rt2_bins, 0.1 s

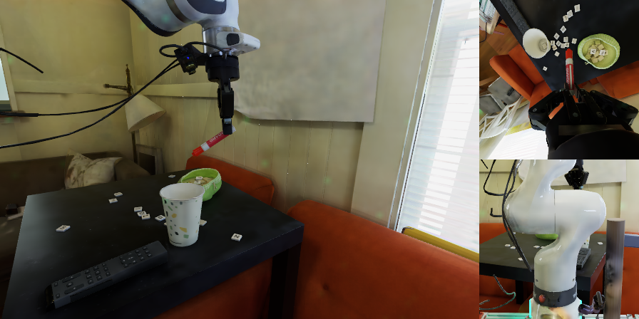R 592 -76 220, -2 -13 -99, 72 69 -11, 17. Camera 132 -439 301, 79 56 -26, 58 -81 4

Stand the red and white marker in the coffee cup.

0 128 128 128 128 128 128 255
